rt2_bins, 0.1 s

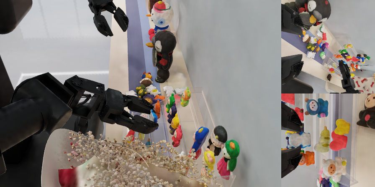R 358 -93 107, 86 15 -49, -16 99 2, 40. L 223 274 186, 51 -65 -56, -79 -62 0, 48. Camera 336 -638 681, -2 75 -66, 100 3 0

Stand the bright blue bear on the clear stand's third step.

0 128 128 126 128 128 128 154 128 128 128 128 128 128 103
